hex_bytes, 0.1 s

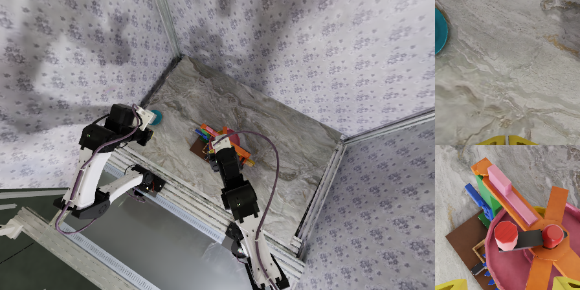R 9 623 123, -21 71 68, 96 1 29, 43. L -296 689 216, 20 92 34, 88 -1 -48, 0. Camera 942, 0 97 23, 100 0 0

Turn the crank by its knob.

7F67F587B80080080087E800800800800800800FFF
